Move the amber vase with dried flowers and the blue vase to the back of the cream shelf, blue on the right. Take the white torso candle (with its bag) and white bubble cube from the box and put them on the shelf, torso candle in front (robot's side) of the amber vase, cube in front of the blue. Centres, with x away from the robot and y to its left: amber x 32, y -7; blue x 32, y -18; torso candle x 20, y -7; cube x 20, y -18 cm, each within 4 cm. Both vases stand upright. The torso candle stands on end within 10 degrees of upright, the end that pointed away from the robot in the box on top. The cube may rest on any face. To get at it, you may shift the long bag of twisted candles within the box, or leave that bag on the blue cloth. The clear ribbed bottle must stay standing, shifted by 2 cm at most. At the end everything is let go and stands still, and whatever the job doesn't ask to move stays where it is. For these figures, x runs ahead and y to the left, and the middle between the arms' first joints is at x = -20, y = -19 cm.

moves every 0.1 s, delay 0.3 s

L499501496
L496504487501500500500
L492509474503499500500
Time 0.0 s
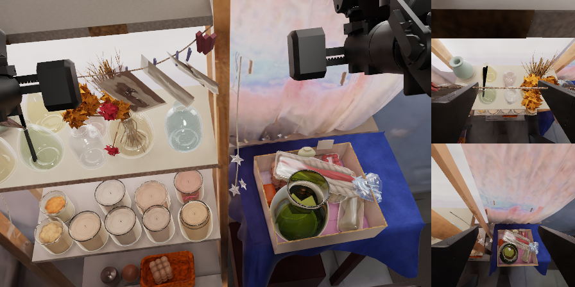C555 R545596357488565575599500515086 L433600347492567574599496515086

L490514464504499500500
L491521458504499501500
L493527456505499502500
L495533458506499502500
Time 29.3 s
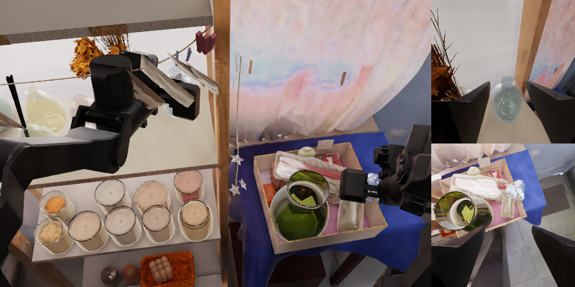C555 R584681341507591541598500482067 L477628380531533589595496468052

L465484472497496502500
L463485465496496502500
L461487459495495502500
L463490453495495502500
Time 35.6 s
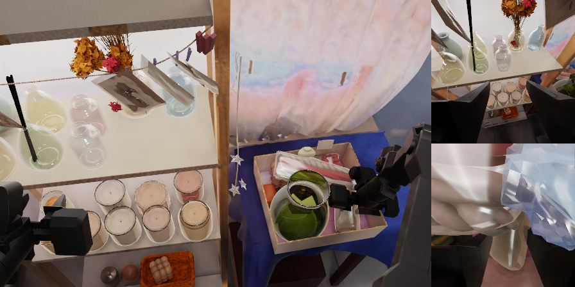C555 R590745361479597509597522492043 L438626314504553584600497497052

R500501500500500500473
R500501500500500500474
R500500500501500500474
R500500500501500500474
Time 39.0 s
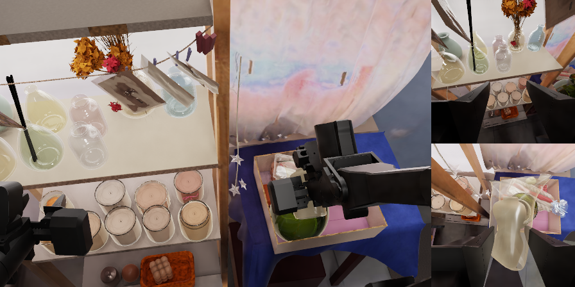C555 R542669338487587547597501523038 L438626314504553584600497497052

R457468481514490506490
R458467481514490506490
R458468480514490506490
R458468480515490506490
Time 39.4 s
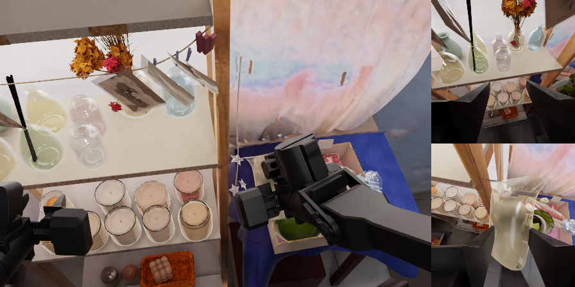C555 R525657332475576560593502536038 L438626314504553584600497497052

R458467481515490507490
R475479490509494505490
R492492497503498502490
hold
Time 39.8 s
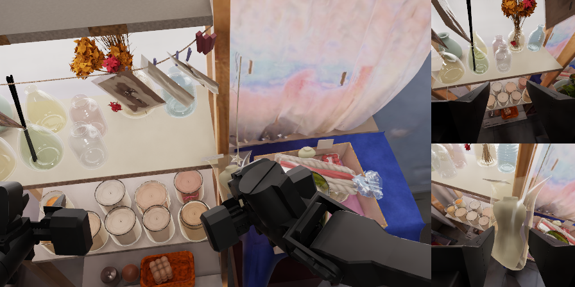C555 R508645324461561569587500549038 L438626314504553584600497497052

hold
hold
hold
R498498501
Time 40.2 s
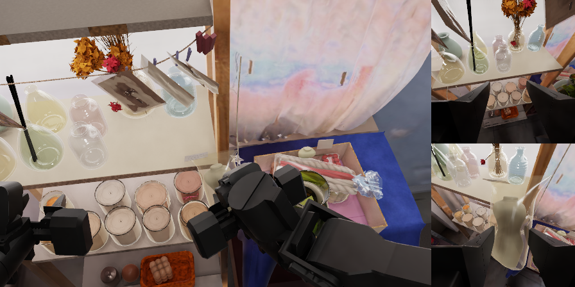C555 R504642323457556571585500552038 L438626314504553584600497497052

R493496504501500501490
R487493508502499502490
R481492512504498504490
R475490515505497505490
R471490518506497505490
R468489521507498506490
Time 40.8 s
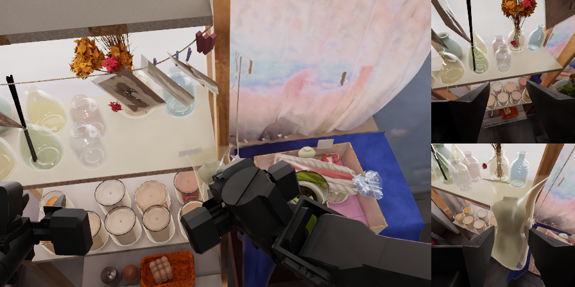C555 R501640325455554572585500553038 L438626314504553584600497497052

R465491522507498507490
R463492524508497507490
R463495525509497507490
R463497524510497507490
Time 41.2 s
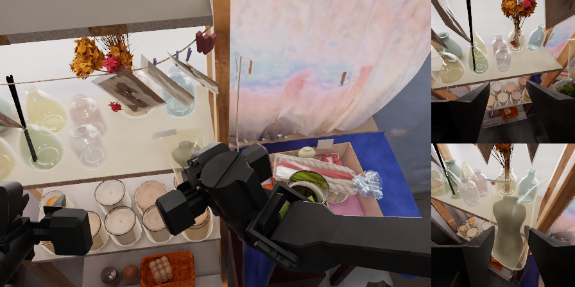C555 R489637333449544574583502556038 L438626314504553584600497497052

R466501523510497507490
R469505522510497507490
R472508520510497507490
R476509518510498507490
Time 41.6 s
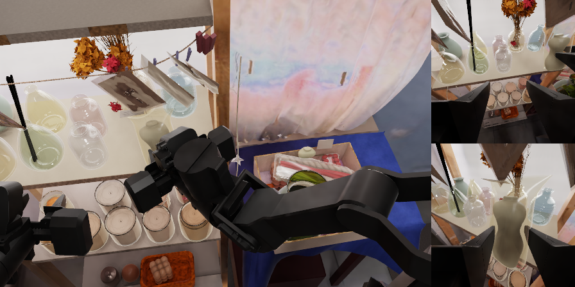C555 R474636343442529576580503560038 L438626314504553584600497497052

R480510515509498506490
R485512513508499506490
R488513510508499505490
R491511507507499504490
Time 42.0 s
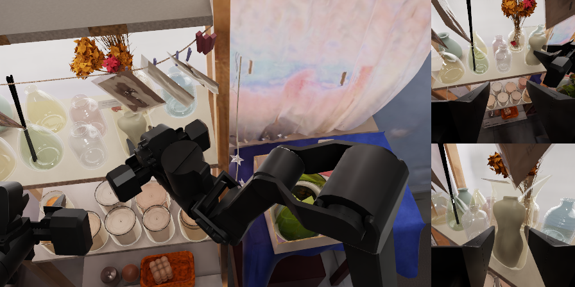C555 R464640351437513577578502563038 L438626314504553584600497497052

R494509505506499503490
R497508503504499502490
R498505501503499501490
R499502501
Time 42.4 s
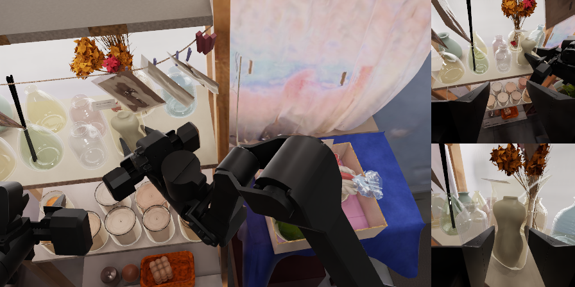C555 R459645355436501577577500564038 L438626314504553584600497497052

hold
hold
hold
hold
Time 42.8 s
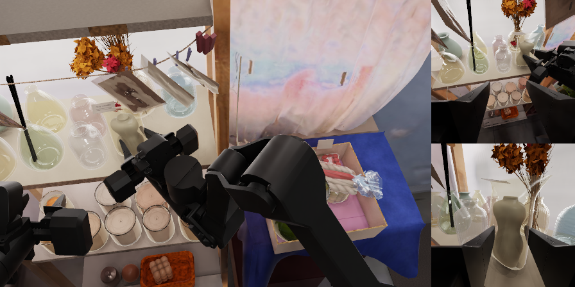C555 R459647356435498576576499565038 L438626314504553584600497497052

hold
R500502500
R500505500
R500503500
R500503500
R500504500
R500503500
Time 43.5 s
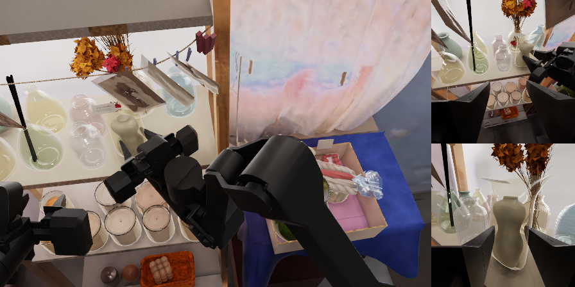C555 R458648356435498576576499565038 L438626314504553584600497497052

R500503500
R500504500
R500504500
R500500500
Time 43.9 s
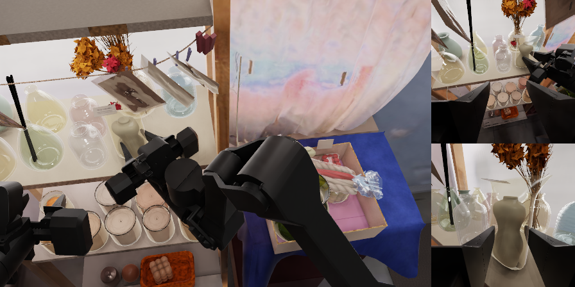C555 R459649356435498576576499565038 L438626314504553584600497497052

hold
hold
hold
R500500500500500500540
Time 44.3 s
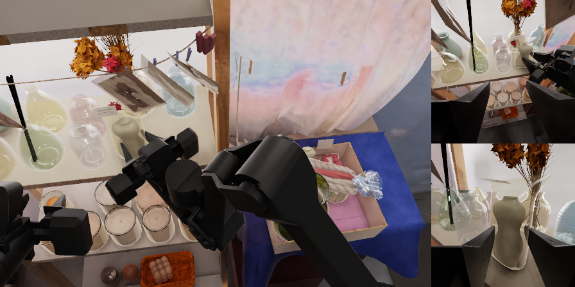C555 R458650356435498576576499565038 L438626314504553584600497497052

R500501500500500500540
R500500500500500500537
R500500500500500500516
hold
hold
